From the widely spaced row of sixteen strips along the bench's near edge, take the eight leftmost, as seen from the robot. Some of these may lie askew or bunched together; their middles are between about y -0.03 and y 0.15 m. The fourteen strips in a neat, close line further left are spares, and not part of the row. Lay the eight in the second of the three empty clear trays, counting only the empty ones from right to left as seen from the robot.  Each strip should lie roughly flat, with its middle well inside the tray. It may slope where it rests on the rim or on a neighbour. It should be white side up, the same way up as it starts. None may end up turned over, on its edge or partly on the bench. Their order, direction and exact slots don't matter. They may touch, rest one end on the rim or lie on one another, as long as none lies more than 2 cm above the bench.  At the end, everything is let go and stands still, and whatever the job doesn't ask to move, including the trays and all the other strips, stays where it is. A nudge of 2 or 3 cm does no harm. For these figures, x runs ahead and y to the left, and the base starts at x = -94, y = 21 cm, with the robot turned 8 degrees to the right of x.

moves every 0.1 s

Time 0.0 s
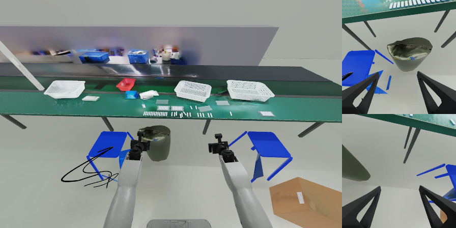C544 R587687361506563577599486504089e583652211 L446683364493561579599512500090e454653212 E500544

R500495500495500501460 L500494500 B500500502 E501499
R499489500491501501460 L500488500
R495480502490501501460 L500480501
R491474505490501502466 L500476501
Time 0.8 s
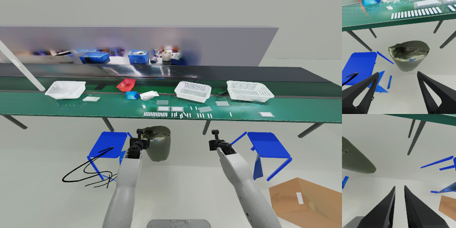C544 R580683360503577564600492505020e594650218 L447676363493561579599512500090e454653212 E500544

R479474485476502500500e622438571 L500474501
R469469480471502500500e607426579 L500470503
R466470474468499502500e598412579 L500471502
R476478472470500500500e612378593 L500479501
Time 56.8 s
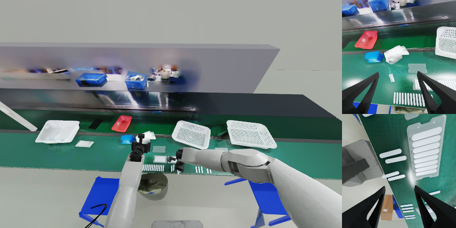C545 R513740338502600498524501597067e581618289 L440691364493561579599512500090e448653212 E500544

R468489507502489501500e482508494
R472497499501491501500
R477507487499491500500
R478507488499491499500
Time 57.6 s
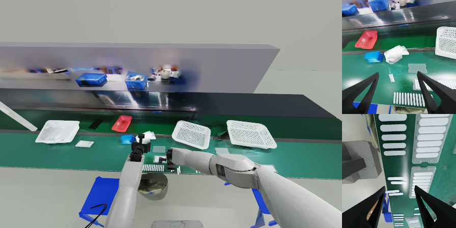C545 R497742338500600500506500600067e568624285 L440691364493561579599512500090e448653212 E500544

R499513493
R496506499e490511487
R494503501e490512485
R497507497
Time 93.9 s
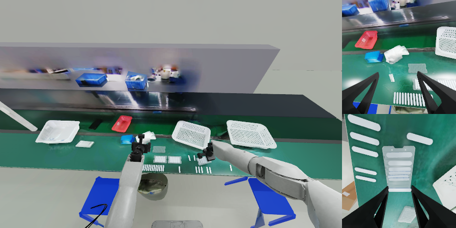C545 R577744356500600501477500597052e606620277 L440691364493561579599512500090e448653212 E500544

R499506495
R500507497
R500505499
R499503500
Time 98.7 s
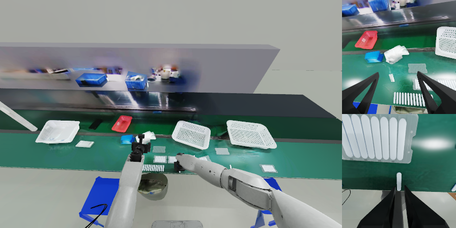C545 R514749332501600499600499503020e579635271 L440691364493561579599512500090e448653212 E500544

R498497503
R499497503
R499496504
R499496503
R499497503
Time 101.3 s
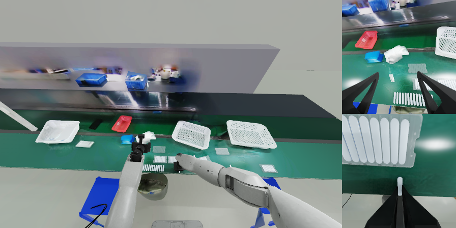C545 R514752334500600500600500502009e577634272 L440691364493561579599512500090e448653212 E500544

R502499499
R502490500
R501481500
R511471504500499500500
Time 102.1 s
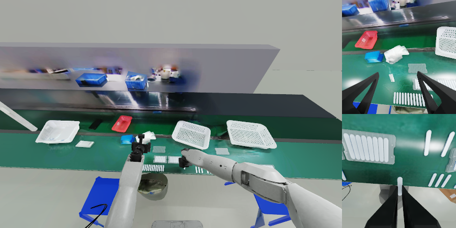C545 R526738337501600499600500506009e593627275 L440691364493561579599512500090e448653212 E500544

R537491513500498500500
R534495510500496501500
R535497510500496500500e519484507
R536496513500496499500e518483508
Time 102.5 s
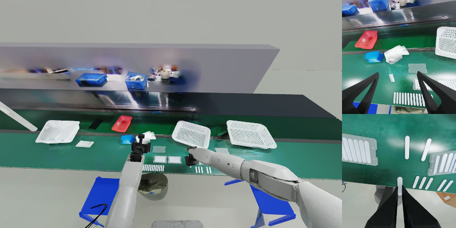C545 R538738340499600498599501512009e601623276 L440691364493561579599512500090e448653212 E500544

R540494517501497499500
R539494519501497499500
R540495515501497499500
R540497512500497499500
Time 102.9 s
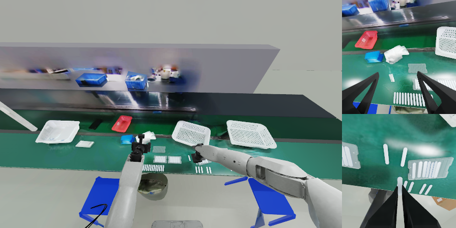C545 R552737346500600499599500516009e607619278 L440691364493561579599512500090e448653212 E500544

R538498511500497500500
R540497514500497499500
R540496515501497499500
R538495514
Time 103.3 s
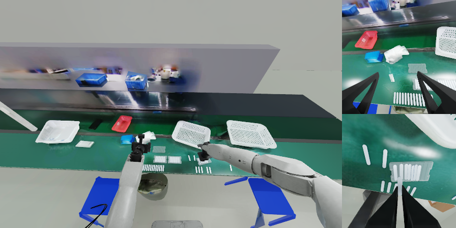C545 R566738350500600499598500521009e611615279 L440691364493561579599512500090e448653212 E500544

R536497513500498500500
R533498511
R528498510e503499497
R514497507501499500500e502501496
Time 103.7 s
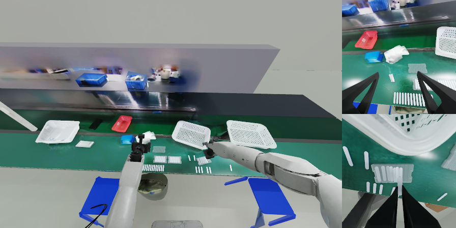C545 R577737355500600500597500523009e613614279 L440691364493561579599512500090e448653212 E500544

R508504502
R507511496
R509512498
R503508500
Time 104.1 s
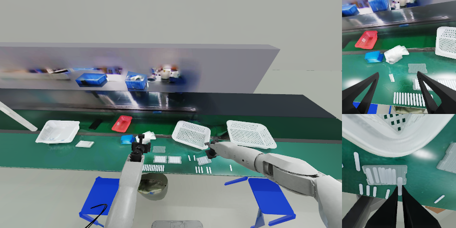C545 R582740355500600500597500523009e612615279 L440691364493561579599512500090e448653212 E500544

R498506500
R496506499
R496508498
R497509497e490508496
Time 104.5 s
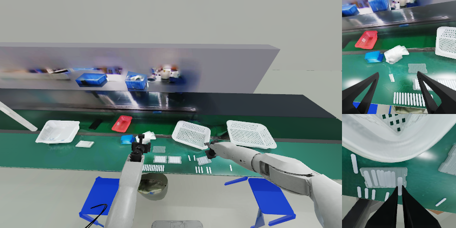C545 R582742356500600500597500523009e609616279 L440691364493561579599512500090e448653212 E500544

R498508497e491508496
R496505494
R497502495
R498500497
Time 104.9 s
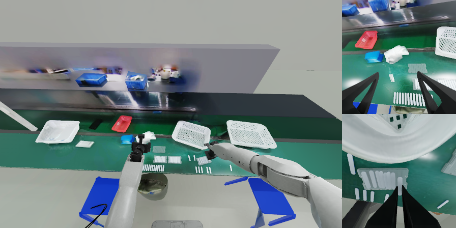C545 R582744356500600500597500523009e608618278 L440691364493561579599512500090e448653212 E500544

hold
R498499499
R498499499
R499499499
R498499499
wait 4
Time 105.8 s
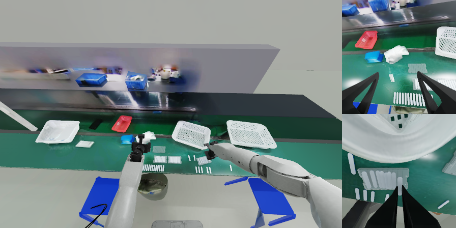C545 R581744355500600500597500523009e607618278 L440691364493561579599512500090e448653212 E500544

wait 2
R501501501
R502504502
R501506501
R500506501
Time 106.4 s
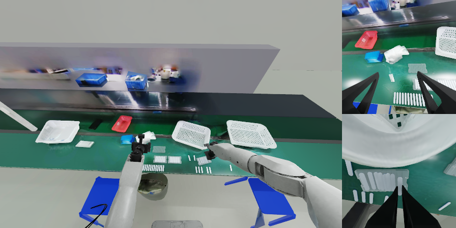C545 R581746356500600500597500523009e605619279 L440691364493561579599512500090e448653212 E500544

R499505500
R500503500
R500501500500499499506
R501500501500499499506
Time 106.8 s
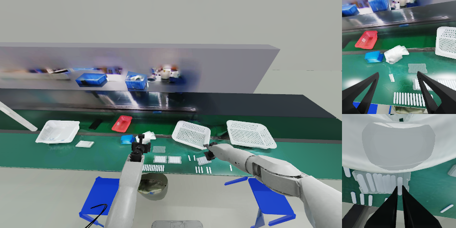C545 R581748355500600499597500524012e603620279 L440691364493561579599512500090e448653212 E500544

R501499501
R500497502
R501488502
R502479502
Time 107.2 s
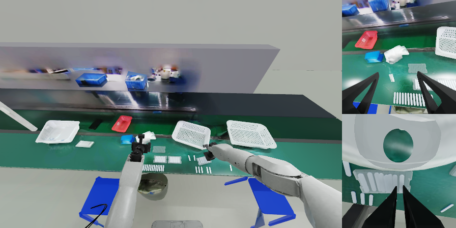C545 R579747354501600499597500525014e605619279 L440691364493561579599512500090e448653212 E500544

R502467496500501501517e536487489
R509457496501501500517e545481487
R510455486501501500525
R513458477500500499516
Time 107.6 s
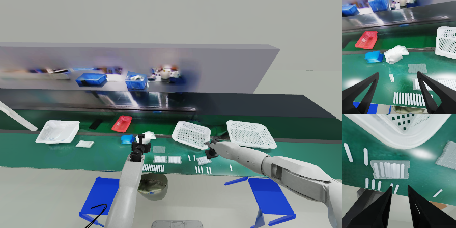C545 R579732351501600500597499524040e619613275 L440691364493561579599512500090e448653212 E500544

R507465478499500500524
R505473481500500500517e529477493
R504485490500501500510e516483499
R502491499
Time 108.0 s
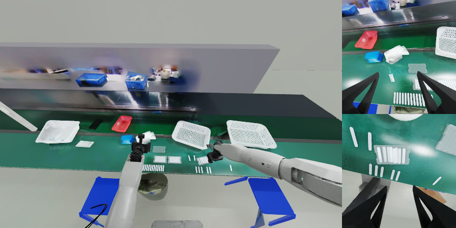C545 R581725343500600497597501524059e629608271 L440691364493561579599512500090e448653212 E500544

R502493508
R502494506
R502496504
R502496504
R502497503
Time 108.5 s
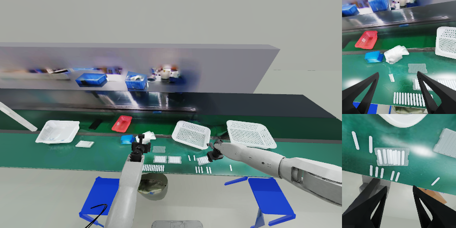C545 R581724344500600498597500524059e629608271 L440691364493561579599512500090e448653212 E500544

R501497502
R501497502
R500498501
R500498500
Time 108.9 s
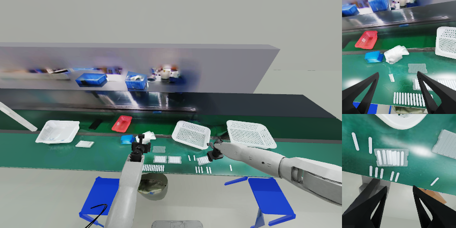C545 R581724345500600499597500524059e629607271 L440691364493561579599512500090e448653212 E500544

hold
hold
R499498500
hold
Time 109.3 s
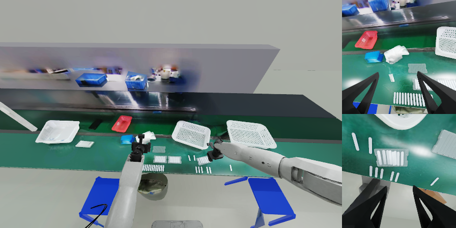C545 R581724345500600499597500524059e629607271 L440691364493561579599512500090e448653212 E500544

hold
hold
hold
hold
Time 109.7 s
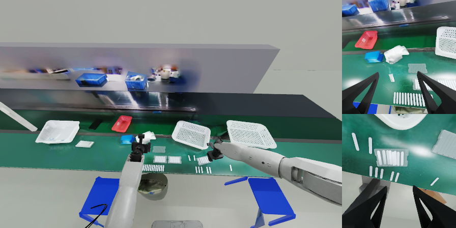C545 R581724345500600499597500524059e629607271 L440691364493561579599512500090e448653212 E500544

done
